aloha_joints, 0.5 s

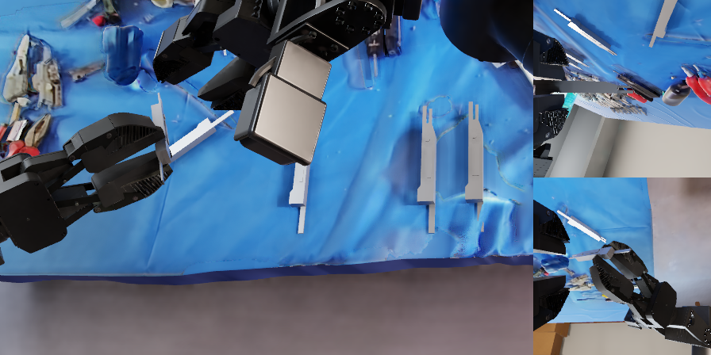R joints -68 -25 62 -81 15 -39 50, 463 129 214, -1 82 -58, 6 58 81, 24. L joints 23 63 8 -119 162 22 19, 428 198 152, 61 -72 -35, 43 -7 90, 16. Camera 157 -195 708, 36 40 -84, 16 -92 -36
[0.403, 1.108, 0.144, -2.077, 2.835, 0.389, 0.336, 0.20, -1.189, -0.445, 1.088, -1.416, 0.262, -0.676, 0.870, 0.29]

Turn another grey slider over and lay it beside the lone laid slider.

[0.304, 0.979, 0.056, -2.094, 2.837, 0.453, 0.224, 0.00, -1.189, -0.445, 1.088, -1.416, 0.262, -0.676, 0.870, 0.30]
